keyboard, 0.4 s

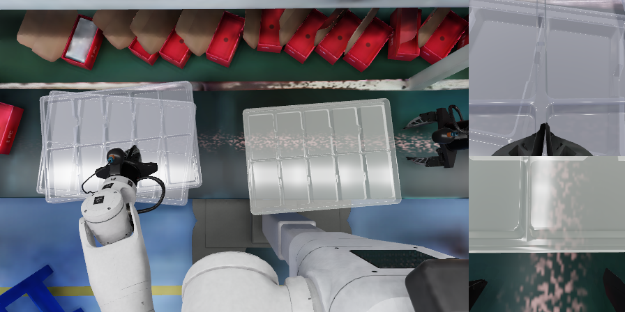R 481 827 103, -47 88 -3, -7 0 100, 82. L -269 817 89, -7 77 64, 99 -1 11, 5. Camera 870, 0 100 8, 100 0 0

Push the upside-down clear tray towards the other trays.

R> a32 f11 s4 L> a11 f1 s9 e6 x5
